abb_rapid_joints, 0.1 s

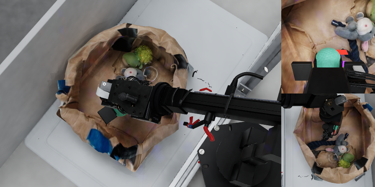R joints 15 -2 39 -11 50 39, 253 50 68, 18 0 -98, -28 -96 -5, 34. Camera 107 182 779, 17 -24 -96, -81 -59 0
MoveAbsJ [15.5,-2.3,38.7,-10.9,50.5,39.1], vmax, fine, tool0;
g_MoveTo 33.6;

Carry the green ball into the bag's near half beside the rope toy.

MoveAbsJ [16.8,-2.8,41.4,-9.1,53.7,43.0], vmax, fine, tool0;
g_MoveTo 27.9;
